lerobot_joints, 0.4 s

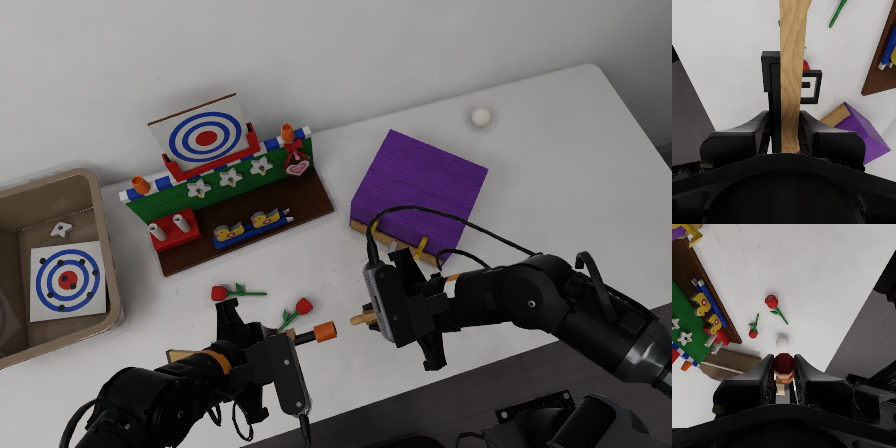R joints 26 70 -44 36 44 -91, 219 -90 198, 22 57 -79, -96 -1 -28, 19. L joints -37 81 -50 -19 39 66, 227 55 170, 23 -42 -88, 97 1 25, 23. Camera 130 -7 767, 37 -11 -92, -30 -96 0
{"right_j1.pos": 26.0, "right_j2.pos": 70.1, "right_j3.pos": -44.3, "right_j4.pos": 36.5, "right_j5.pos": 43.9, "right_j6.pos": -91.3, "right_grip.pos": 19, "left_j1.pos": -36.6, "left_j2.pos": 80.5, "left_j3.pos": -49.9, "left_j4.pos": -19.5, "left_j5.pos": 38.5, "left_j6.pos": 66.0, "left_grip.pos": 23}

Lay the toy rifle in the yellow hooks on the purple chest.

{"right_j1.pos": 26.4, "right_j2.pos": 70.8, "right_j3.pos": -44.1, "right_j4.pos": 36.9, "right_j5.pos": 43.6, "right_j6.pos": -90.5, "right_grip.pos": 0, "left_j1.pos": -36.7, "left_j2.pos": 80.4, "left_j3.pos": -50.2, "left_j4.pos": -19.5, "left_j5.pos": 38.5, "left_j6.pos": 66.1, "left_grip.pos": 0}
